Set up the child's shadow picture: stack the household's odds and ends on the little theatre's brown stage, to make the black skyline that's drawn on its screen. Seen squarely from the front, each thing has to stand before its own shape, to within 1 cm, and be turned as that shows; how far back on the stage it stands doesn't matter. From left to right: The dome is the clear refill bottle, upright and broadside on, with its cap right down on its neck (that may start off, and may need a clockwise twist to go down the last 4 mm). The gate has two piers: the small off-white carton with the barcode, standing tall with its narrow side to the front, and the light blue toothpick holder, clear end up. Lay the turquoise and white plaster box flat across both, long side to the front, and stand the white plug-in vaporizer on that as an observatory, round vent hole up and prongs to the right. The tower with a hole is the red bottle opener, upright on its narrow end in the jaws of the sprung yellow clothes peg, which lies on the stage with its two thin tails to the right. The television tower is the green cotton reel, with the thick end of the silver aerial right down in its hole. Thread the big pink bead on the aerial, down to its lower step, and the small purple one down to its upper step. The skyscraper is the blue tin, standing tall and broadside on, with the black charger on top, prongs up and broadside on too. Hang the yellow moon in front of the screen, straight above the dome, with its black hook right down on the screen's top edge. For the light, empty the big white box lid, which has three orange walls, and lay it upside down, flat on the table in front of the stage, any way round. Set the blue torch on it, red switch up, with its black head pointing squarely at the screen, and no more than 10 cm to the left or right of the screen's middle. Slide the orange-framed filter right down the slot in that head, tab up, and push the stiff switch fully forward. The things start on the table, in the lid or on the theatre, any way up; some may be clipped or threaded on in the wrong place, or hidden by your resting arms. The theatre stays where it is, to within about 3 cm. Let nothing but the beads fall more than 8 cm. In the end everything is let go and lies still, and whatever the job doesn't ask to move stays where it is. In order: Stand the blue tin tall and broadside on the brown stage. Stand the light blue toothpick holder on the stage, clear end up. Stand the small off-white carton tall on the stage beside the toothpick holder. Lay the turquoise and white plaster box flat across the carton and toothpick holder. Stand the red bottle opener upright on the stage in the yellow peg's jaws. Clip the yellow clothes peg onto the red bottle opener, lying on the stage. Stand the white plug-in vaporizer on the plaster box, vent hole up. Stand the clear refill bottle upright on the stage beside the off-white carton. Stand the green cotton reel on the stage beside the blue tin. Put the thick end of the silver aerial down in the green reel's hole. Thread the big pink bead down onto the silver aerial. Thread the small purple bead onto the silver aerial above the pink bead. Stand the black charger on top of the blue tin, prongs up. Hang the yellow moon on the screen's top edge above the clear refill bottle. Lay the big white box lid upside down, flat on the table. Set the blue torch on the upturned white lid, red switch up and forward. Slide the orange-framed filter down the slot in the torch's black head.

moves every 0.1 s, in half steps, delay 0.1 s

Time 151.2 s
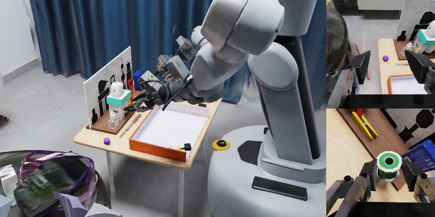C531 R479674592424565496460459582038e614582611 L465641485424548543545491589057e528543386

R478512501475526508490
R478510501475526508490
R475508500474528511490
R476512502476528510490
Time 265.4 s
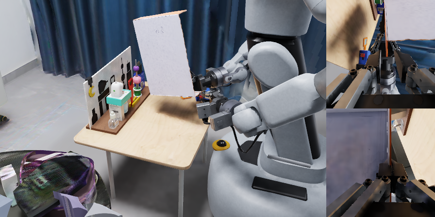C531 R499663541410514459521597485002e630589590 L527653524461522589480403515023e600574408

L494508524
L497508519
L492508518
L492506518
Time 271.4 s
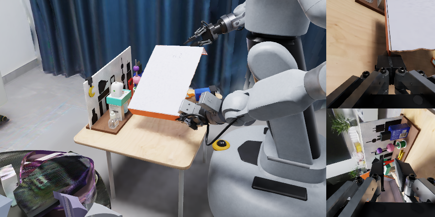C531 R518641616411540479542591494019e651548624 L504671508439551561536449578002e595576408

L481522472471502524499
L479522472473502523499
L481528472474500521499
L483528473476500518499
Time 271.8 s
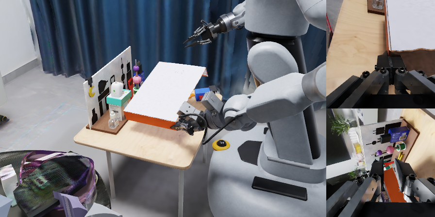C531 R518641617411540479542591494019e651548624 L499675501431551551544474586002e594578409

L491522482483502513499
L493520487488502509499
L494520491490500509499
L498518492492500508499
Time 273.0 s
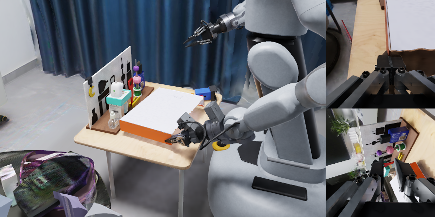C531 R518641617411540479542591494019e650548624 L494684495423549541548501588002e593583414

L503500503
L503500503
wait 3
L500508500
L500516500
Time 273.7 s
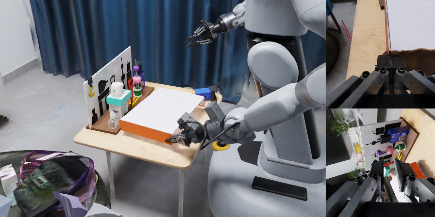C531 R518641617411540479542591494019e650548624 L495684495423549541548501588002e593583415

L502520500
L502516500
L502516500
L502514500
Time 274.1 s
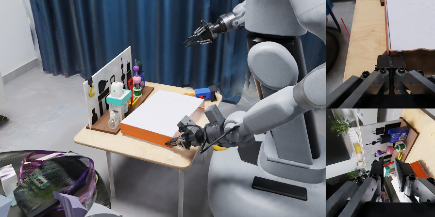C531 R518641617411540479542591494019e650548624 L495688495423549541548501588002e592584416

L502510500
L500508500
L500506502
L502506500
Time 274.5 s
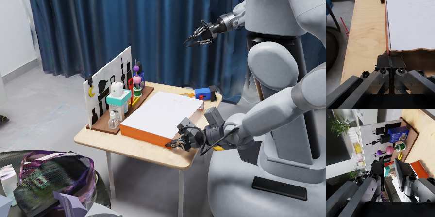C531 R518641617411540479542591494019e650548624 L494689495423549541548501588002e591585417

L504506499
L502506500502500500522
L502506500500500500522
L501504498500500498517
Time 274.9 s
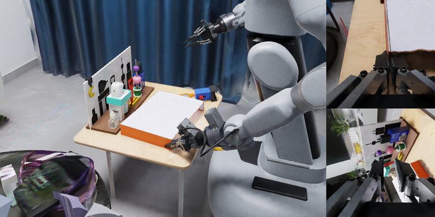C531 R518641617411540479542591494019e650548624 L494690495423548542548500588012e591585418

L502502500500500498505
hold
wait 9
L518488489
L536476481
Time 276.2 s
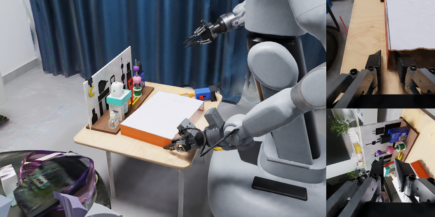C531 R518641617411540479542591494019e650548624 L495690495423549541548500588022e592584417

L557456471
L564436468
L538410488500510498540
L506392515497518497540
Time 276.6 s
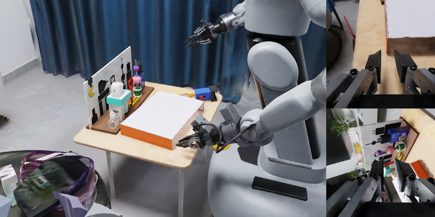C531 R518641617411540479542591494019e650548624 L507681488425551542549500587028e597575408

L475388558498524499540
L480406592497528495534
L481426589499526494522
L484442578499524496511
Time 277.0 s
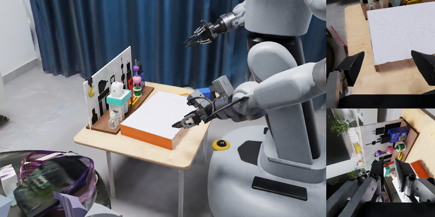C531 R518641617411540479542591494019e650548624 L505663499436556552564502577079e593568398

L490456566497522497500
L491468548500514498500
L491470548497516497500
L494472559494522493500
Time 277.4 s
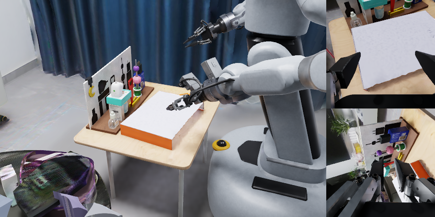C531 R518641617411540479542591494019e650548624 L504656510445560558574502567086e585570397

L485456572497524497500
L490472544500514498500
L492476543500514498500
L498478556494522493500
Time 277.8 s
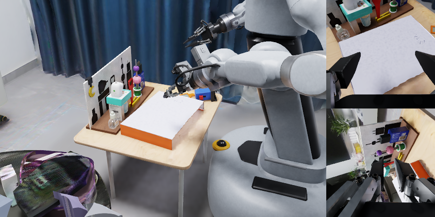C531 R518641617411540479542591494019e650548624 L503651521456564563582501557086e577575399

L486462569495524495500
L491464570497524495500
L498470573497524495500
L500474572495524495500
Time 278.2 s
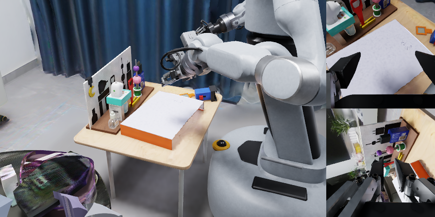C531 R518641617411540479542591494019e650548624 L502645534471569566591499541086e564581404

L499484544498514499500
L505492544498512499500
L523502558494518493500
L513496567493524498500
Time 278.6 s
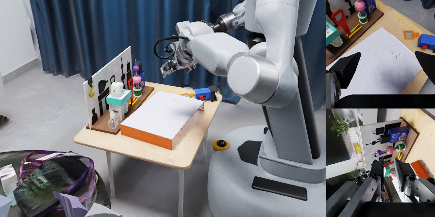C531 R518641617411540479542591494019e650548624 L505643545482572567595495530086e546583410

L506500542496516499500
L516516531496514499500
L542530537495516495500e448498540
L548532546495520495500
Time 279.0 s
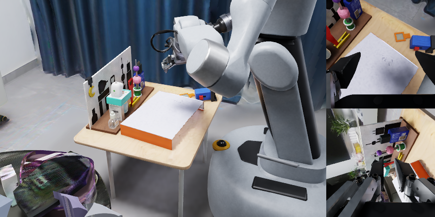C531 R518641617411540479542591494019e650548624 L509644555492574567598494518086e524579416

L526520529498512499500
L527528516498508499500
L543542516498508499500e471496526
L556548519497510497500e467496533
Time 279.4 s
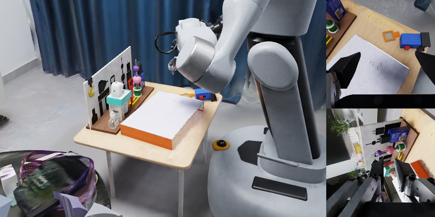C531 R518641617411540479542591494019e650548624 L516649560499576565599493510086e519580422

L531532509496508499500
L529534509
L539542515
L557554515e499514529
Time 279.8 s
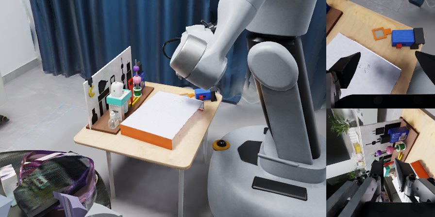C531 R518641617411540479542591494019e650548624 L525657563503576564599492506086e516581428

L537536507e485500522
L527538510
L532546521
L546554519
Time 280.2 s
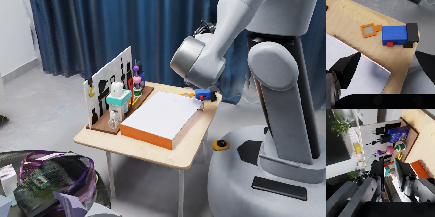C531 R518641617411540479542591494019e650548624 L534666566503576564599491506086e516583433

L530542511e499510527
L514534513e491504529
L507532519
L509530518
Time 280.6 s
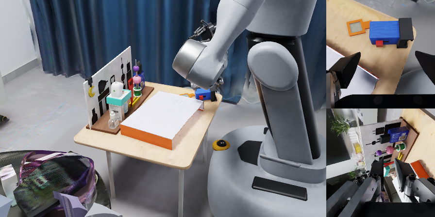C531 R518641617411540479542591494019e650548624 L540674570503577564599491506086e517587439

L507526513
L506522509
L506518509e490498519
L508516506e486496520
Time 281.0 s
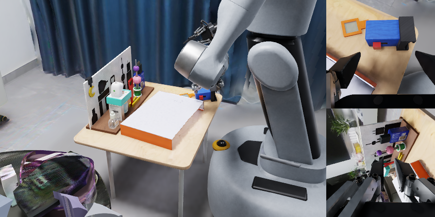C531 R518641617411540479542591494019e650548624 L541678572503577564599491506086e519588443

L502512508
L502512508
L502512510
L503508505
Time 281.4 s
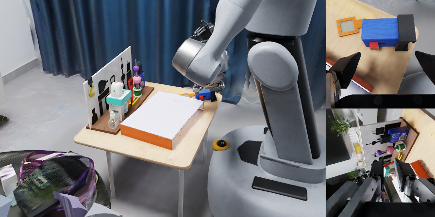C531 R518641617411540479542591494019e650548624 L542681574503577564599491506086e517588446

L502504501
hold
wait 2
L502512510
L501520514
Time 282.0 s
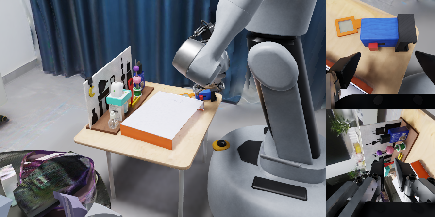C531 R518641617411540479542591494019e650548624 L543682575503577564599491506086e518589447

L501524512
L500522506
L501514504
L501510504
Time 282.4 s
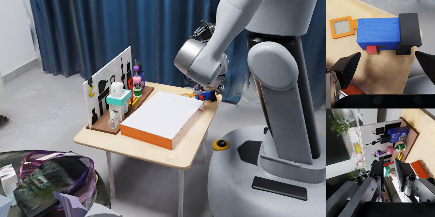C531 R518641617411540479542591494019e650548624 L543685577503577564599491506086e519590451

L500510508
L500512508
L500512506
L501510504
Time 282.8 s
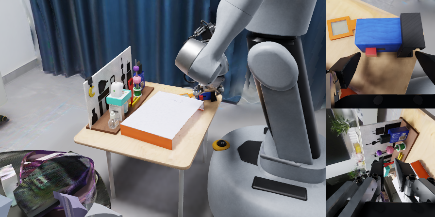C531 R518641617411540479542591494019e650548624 L543687579503577564599491506086e519591453

L502506501500500500460
L502502500500500500460e493496506
L500502500500500498460e491496506
L494502500498500500460
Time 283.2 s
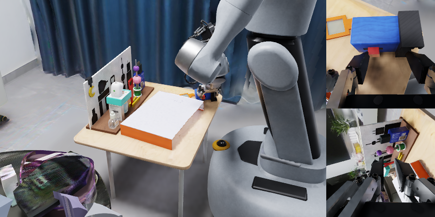C531 R518641617411540479542591494019e650548624 L544688579504576564599490505055e519591454

L491502498499498502460
L493502498500498502460
L495502497500500500460
L495502497
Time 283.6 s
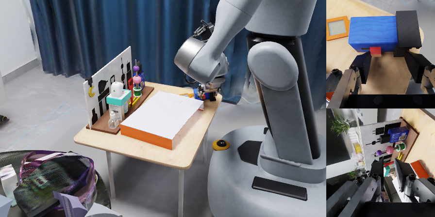C531 R518641617411540479542591494019e650548624 L544688580504576564599491506052e519591454

L496502499
L496502499
L495502497
L495502497
L495502497
L496502499
L496502499
L497502497
L497502497
L498502499
L498502499
L496502499
L495480497
L497460497498498499490
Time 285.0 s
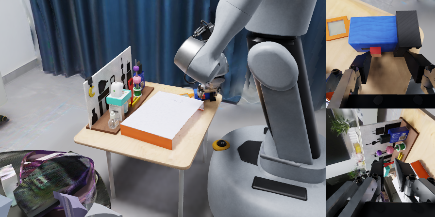C531 R518641617411540479542591494019e650548624 L543688579504577564599491505052e519590454

L493444504499486488490
L490440509500476475490
L482450502497472472490
L480458501496472474490
